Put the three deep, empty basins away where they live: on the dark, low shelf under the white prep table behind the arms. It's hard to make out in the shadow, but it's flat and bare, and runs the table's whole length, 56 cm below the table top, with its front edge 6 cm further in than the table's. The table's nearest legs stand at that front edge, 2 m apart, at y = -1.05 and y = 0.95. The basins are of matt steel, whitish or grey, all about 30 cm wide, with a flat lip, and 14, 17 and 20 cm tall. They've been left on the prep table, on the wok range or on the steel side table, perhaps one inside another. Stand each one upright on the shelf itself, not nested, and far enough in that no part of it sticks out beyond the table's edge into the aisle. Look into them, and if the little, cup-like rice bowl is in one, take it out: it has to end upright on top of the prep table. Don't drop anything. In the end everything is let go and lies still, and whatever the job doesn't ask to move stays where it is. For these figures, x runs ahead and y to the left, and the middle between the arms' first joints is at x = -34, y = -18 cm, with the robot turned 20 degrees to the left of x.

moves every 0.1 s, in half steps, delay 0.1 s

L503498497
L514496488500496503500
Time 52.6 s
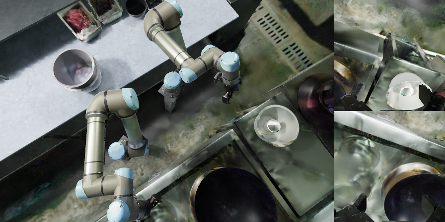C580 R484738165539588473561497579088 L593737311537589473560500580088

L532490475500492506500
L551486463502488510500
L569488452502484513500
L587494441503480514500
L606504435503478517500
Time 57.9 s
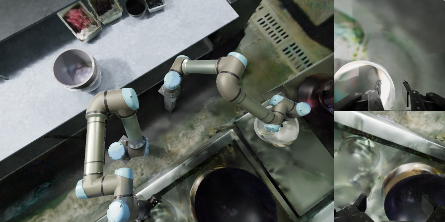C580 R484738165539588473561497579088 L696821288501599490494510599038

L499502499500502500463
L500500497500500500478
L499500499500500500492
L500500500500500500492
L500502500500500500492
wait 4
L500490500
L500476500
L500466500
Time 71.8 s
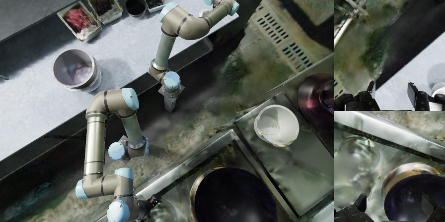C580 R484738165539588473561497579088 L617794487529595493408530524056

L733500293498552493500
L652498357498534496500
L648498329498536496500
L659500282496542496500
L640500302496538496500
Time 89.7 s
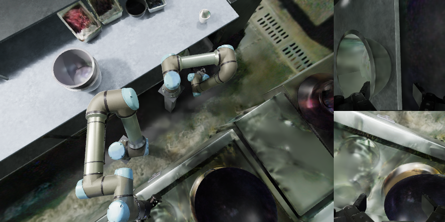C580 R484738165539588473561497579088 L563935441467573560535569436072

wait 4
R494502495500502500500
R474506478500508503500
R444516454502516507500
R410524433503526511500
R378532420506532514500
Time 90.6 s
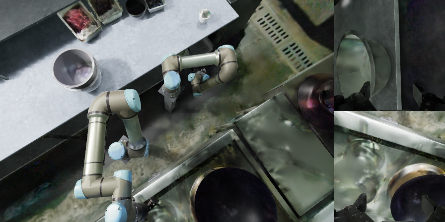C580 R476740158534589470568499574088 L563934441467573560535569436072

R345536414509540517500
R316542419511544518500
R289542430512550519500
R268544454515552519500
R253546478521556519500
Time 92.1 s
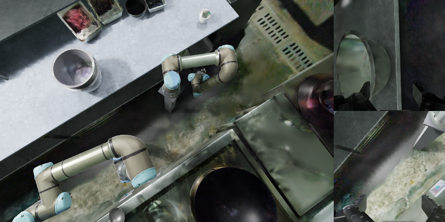C580 R343765182489599511595514472088 L563934441467573560535569436072

R452514584511520497500
R474508552507512498500
R490504523504504498500
R497502506
hold
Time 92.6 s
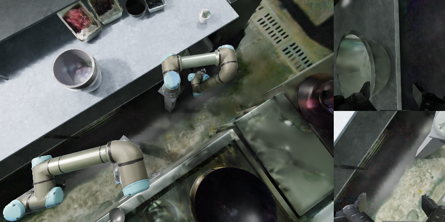C580 R337767194492598518592514464088 L563934441467573560535569436072

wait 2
R495500506500502500500
R480500519499506501500
R455500543499514504500
R432500568499522507500
R415502598500528508500
R404502627500534511500
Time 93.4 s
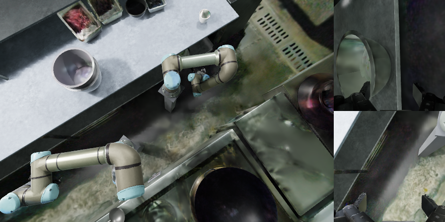C580 R326768205490598518586517453088 L563934441467573560535569436072

R403502655500538511500
R407502683502542513500
R419502711505544513500
R437502733506546514500
R462502751506548514500
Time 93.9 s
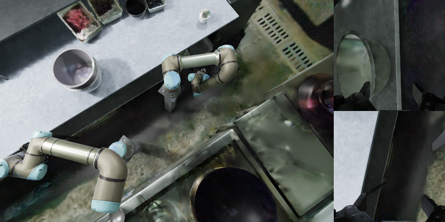C580 R306768248487596524564526428088 L563934441467573560535569436072

R489502762508550512500
R516504765509548511500
R543502760510546510500
R567502745510544510500
R585502726510542507500
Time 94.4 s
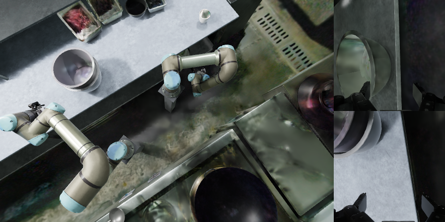C580 R310769307490593535530536412088 L563934441467573560535569436072

R595504700512538505500
R597502669510532504500
R589502634509526502500
R572504596504520501500
R543500559504512501500
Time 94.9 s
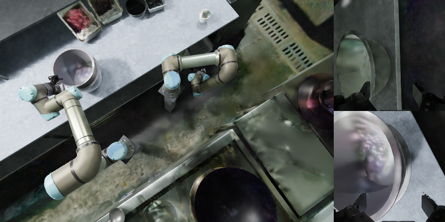C580 R330770344497590543507543410088 L563934441467573560535569436072

R521498528501506501500
R505500507
hold
hold
hold
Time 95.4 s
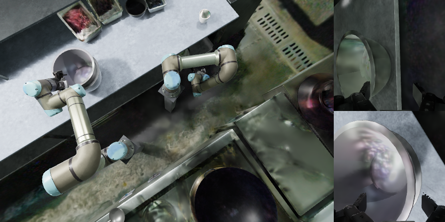C580 R333770347497590544505544410088 L563934441467573560535569436072

R504502490496500499494
R509506481493500499494
R512506473490500499489
R512506473492500500494
R512506473490500499489
R512506473490500499494
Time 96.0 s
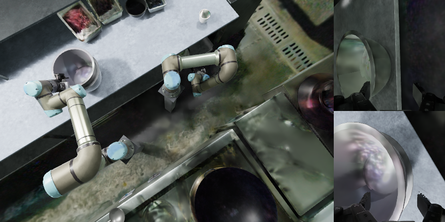C580 R335771342498593538505538408076 L563934441467573560535569436072

R507512487490500499491
R503516500492500500500
R499522510494500500494
R500524508494500500500
R499524510493500499495
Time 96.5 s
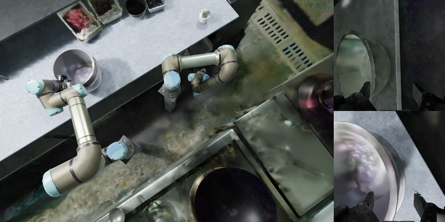C580 R336775341498595532505532405065 L563934441467573560535569436072

R500526508492500500500
R500526508493500499494
R502528507
R500532506496500499493
R500532506494500500500
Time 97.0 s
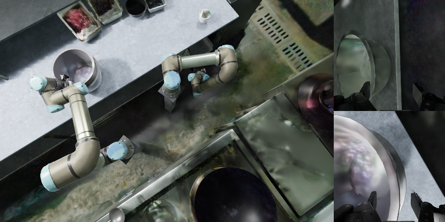C580 R336781343499596528505528404058 L563934441467573560535569436072

R500534506494500500493
R502534507
R500534506496500499493
R499532507
R499532507494500500493
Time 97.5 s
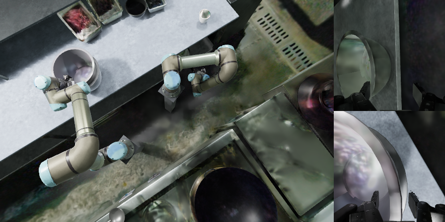C580 R336789344499597524505524403048 L563934441467573560535569436072

R500530508496500502500
R500522503496500499460
R500510500499498499460
R501500499500498500460
R500498500500500500473
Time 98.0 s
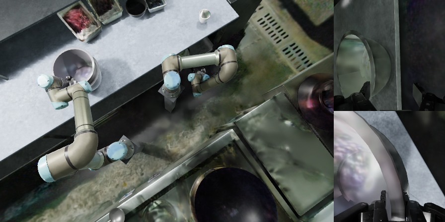C580 R336793345499598522505522403018 L563934441467573560535569436072

R500498500500500500482
R500498500500500500483
R500500500500500500483
hold
hold
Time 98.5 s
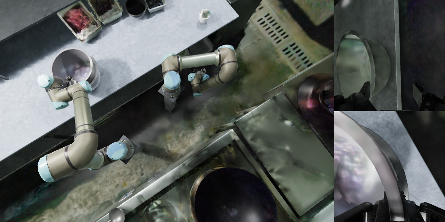C580 R336792345499598522505522402017 L563934441467573560535569436072

hold
hold
R500488500
R500476500
R500468500
R499466501
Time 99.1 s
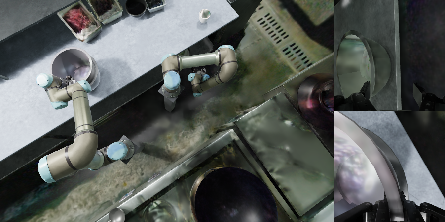C580 R336790345499598521505521402017 L563934441467573560535569436072

R499466501
R499466501
R499466501
R499464501
R499466501
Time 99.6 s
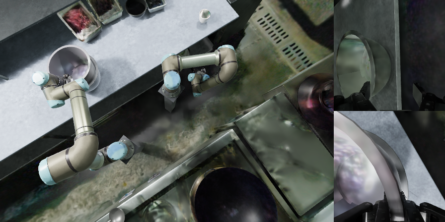C580 R336783345499598521505521402017 L563934441467573560535569436072

R500466500
R500466500
R500466500
R499466501
R499466501
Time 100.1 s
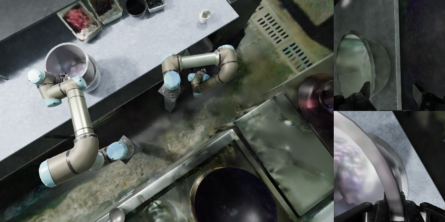C580 R336776345499598521505521402017 L563934441467573560535569436072

R499466501
R500466500
R500466500
R500466500
R500468500
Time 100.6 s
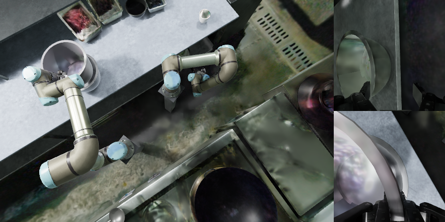C580 R336769345499598521505521402017 L563934441467573560535569436072

R499466501
R500466503
R500466503
R500464500
R500466500
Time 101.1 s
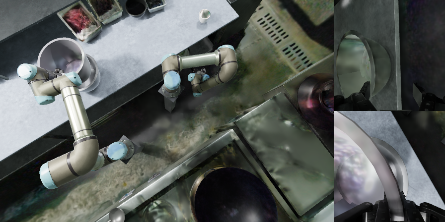C580 R336762345499598521505521402017 L563934441467573560535569436072

R500466500
R501466501
R501466501
R500478500
R500490500
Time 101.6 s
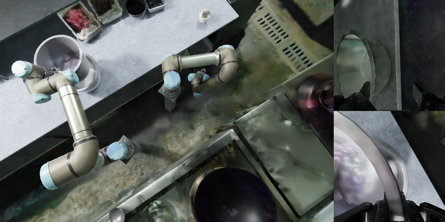C580 R336756345499598521505521402017 L563934441467573560535569436072

R500496500
hold
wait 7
R517498502501504501490
R560492503502514504490
R620488500502530507490
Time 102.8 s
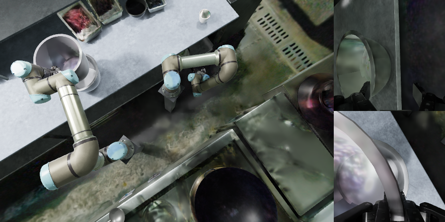C580 R339754345499597522502522403017 L563934441467573560535569436072

R672486488500546508490
R703490470500560511490
R712498451502566513490
R703508431505570513490
R682518418506568511490
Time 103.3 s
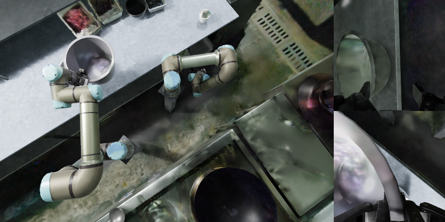C580 R383752338501597525457523412017 L563934441467573560535569436072

R652528415506564511490
R619532422505554510490
R583530437503544508490
R548520460503528506490
R519512482500512503490
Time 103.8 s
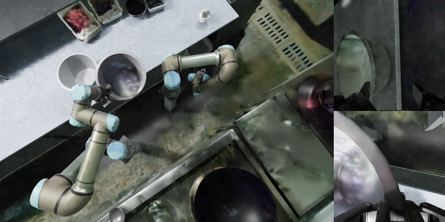C580 R409757322505596528425522438017 L563934441467573560535569436072

R504506496
R500504500
hold
hold
R502516504499502501490
R508552512493510502490
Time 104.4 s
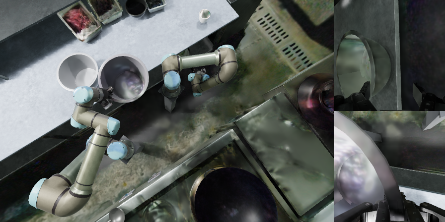C580 R409758322505596527424521439017 L563934441467573560535569436072

R514604524486522503490
R518658525479532502490
R515698514475540501490
R508724491470544497490
R501734463467548494490
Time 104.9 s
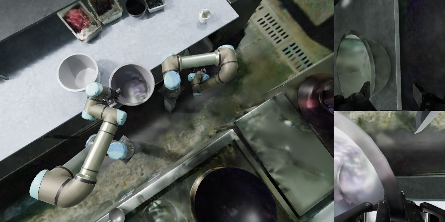C580 R412793325509599510411512457017 L563934441467573560535569436072

R496730434468548490490
R494710410471546487490
R492678397475540483490
R493642396480534484490
R494602410485526486490
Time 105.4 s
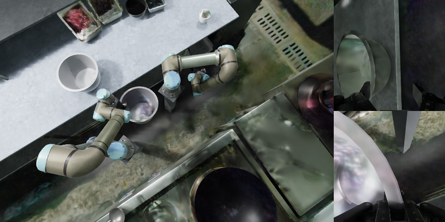C580 R411839307518597484402516487017 L563934441467573560535569436072

R498560438491516492490
R499524472496506496490
R501506490
hold
hold
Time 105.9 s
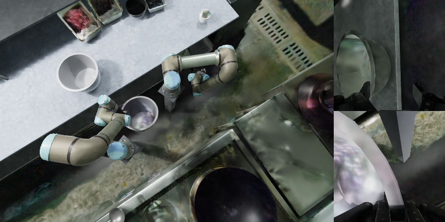C580 R411846299520596479402519493017 L563934441467573560535569436072

hold
R499504501500498500490
R498512511499492501490
R495524526500486506490
R495536544499478510490
R491550557501470514490
R490564567502464515490
R489578571503458517490
